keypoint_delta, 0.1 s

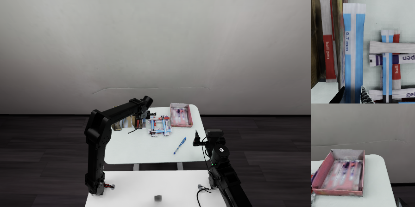R 265 677 335, -6 22 97, 99 10 4, 88. L -102 749 492, -2 94 33, 100 2 2, 17. Camera 863, -2 77 64, 100 3 0

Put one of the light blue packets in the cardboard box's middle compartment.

R500500500 L440482506485501498513502498
